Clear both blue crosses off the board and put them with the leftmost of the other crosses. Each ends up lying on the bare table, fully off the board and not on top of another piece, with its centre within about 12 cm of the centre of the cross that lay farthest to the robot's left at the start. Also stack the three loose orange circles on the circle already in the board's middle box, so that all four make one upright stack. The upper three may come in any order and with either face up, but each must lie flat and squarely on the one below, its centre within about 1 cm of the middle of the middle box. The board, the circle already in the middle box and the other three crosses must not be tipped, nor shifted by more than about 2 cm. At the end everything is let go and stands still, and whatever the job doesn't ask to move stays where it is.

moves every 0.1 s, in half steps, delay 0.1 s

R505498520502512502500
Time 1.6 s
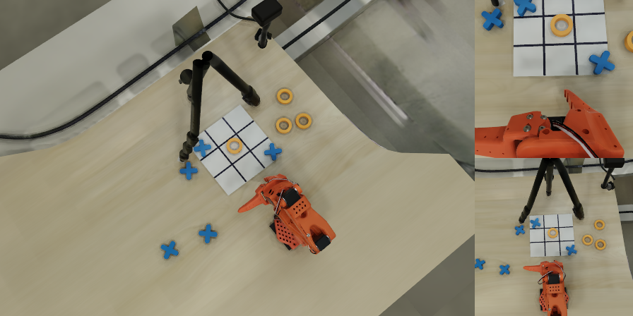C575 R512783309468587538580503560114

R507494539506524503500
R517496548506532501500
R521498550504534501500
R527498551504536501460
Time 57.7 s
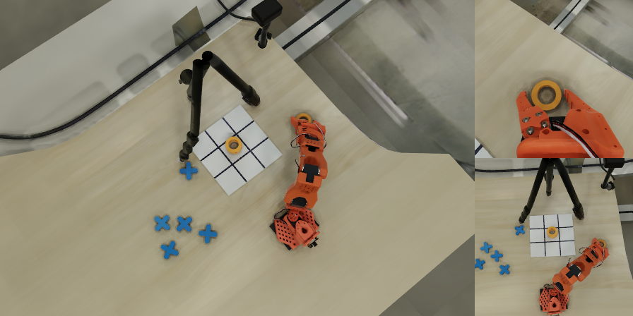C575 R546792355513577562598501479046

R500500500500500500484
R498500500500500500486
R500500500498500500486
R500498500500500500486
R498484500
R500468502
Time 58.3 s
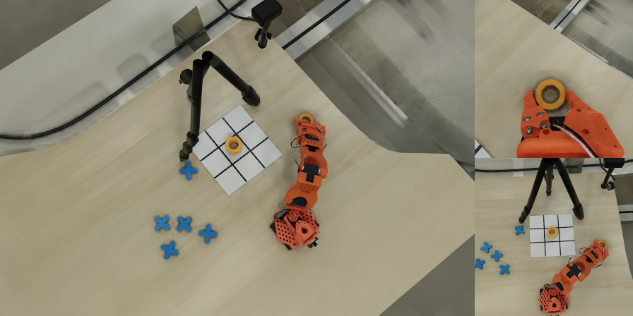C575 R546792355513578562598501479040

R499462496
R496460488
R497476490
R497494496
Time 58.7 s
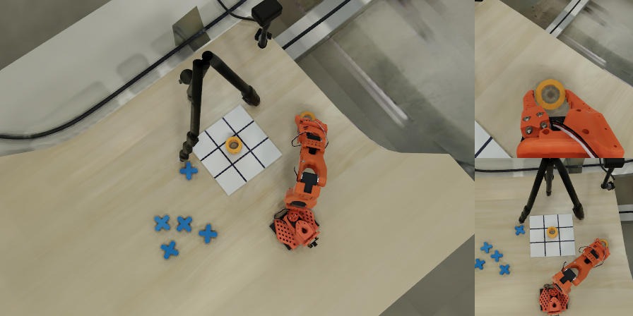C575 R546786354513577562598500479040

hold
hold
hold
hold
R472496502498488500490
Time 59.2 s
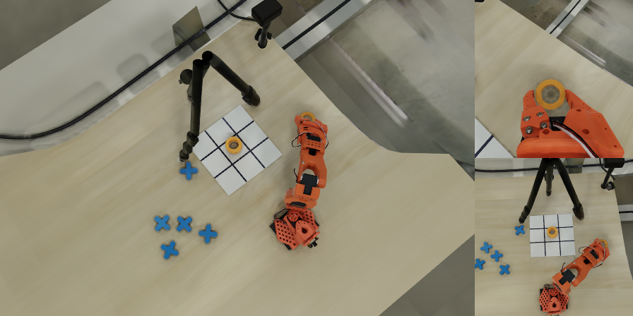C575 R546786354513577562598500479040

R448492503498478500490
R432488503500472500490
R425486498502468500490
R445490497502478500490
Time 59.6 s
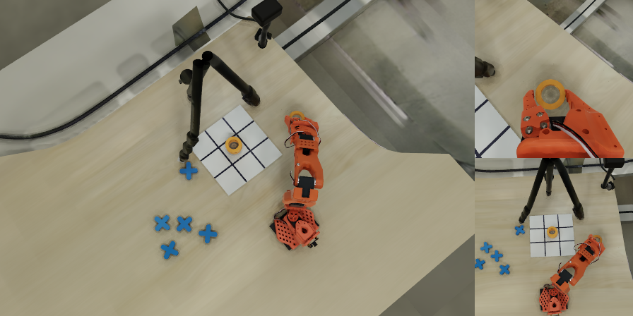C575 R537784354505578563600500492040

R447492493500478500490
R434488489500472500490
R448490491500476500490
R448492487500476500490
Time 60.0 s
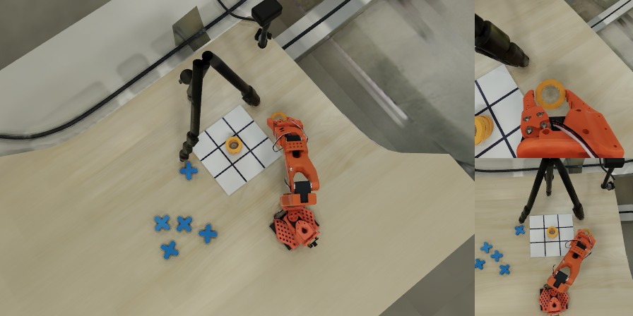C575 R525782352494577563600500509040

R435490481500470500490
R449490485500476500490
R453490480500478500490
R440488472500470500490
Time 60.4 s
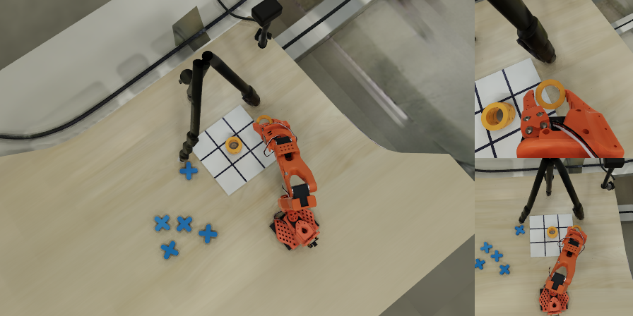C575 R516780349485578561597500524040

R453492478500478500490
R456494474500478500490
R447494467500472500490
R458496473500478500490
